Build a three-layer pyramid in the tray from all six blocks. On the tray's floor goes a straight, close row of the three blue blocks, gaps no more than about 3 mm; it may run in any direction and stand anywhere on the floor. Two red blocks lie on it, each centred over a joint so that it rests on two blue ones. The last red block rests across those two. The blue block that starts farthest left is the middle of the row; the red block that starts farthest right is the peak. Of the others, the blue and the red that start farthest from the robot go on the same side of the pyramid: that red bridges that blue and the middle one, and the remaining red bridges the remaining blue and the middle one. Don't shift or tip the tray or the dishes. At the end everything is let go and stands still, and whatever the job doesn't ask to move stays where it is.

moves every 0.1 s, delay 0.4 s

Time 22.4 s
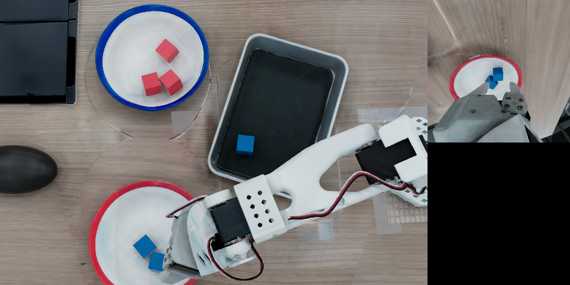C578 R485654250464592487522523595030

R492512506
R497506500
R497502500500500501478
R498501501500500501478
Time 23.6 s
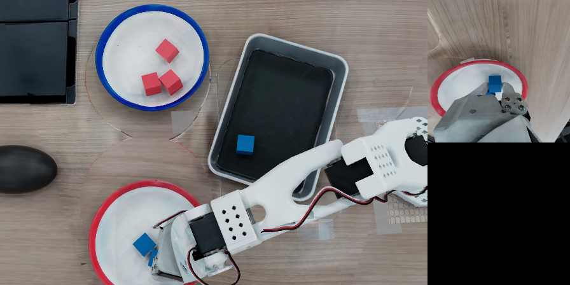C578 R481663249465593487520521596019

R503480507499502503490
R501492503
R501499502
R501499502
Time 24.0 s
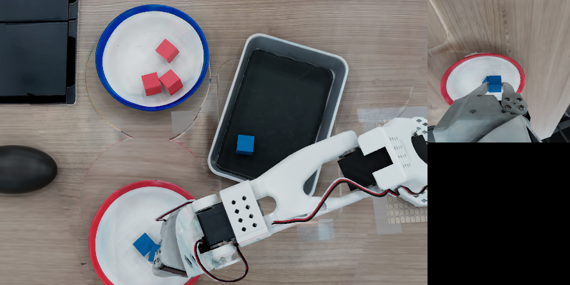C578 R482656251461591486521523595019

R500499502
R500499502
hold
hold
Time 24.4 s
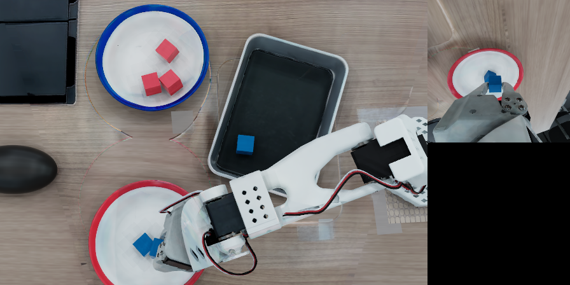C578 R483652251460590486521524595019

hold
hold
hold
R508498507501498501490
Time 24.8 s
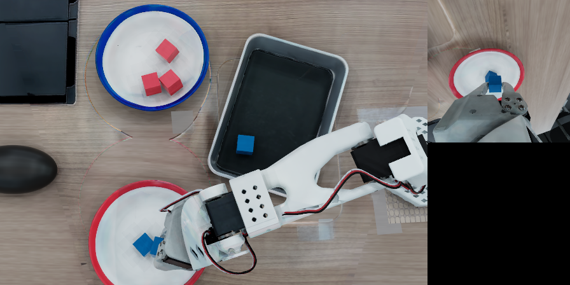C578 R483652252460591486522524595019

R515496514503495502490
R519495518504494503490
R521496520504494503490
R524498522504495503490
R525499523504495503490
R515499515503497502490
R514499515503498502490
